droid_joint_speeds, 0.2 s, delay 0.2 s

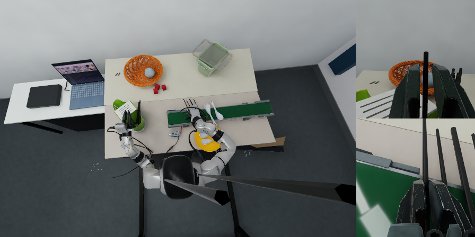R joints -49 -55 35 -13 91 39 -39, 370 -106 91, 74 23 -63, 26 -96 -4, 5. L joints -31 18 40 -29 -16 46 -29, 358 254 242, 97 -10 24, -12 -99 7, 12. Camera 53 -4 987, 30 -2 -95, -12 -99 -1

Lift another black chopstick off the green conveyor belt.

[0.15, 0.23, 0.06, -0.31, -0.59, -0.41, 0.04, 1.00, 0.20, -0.03, 0.28, -0.44, -0.35, 0.41, -0.15, 0.56]
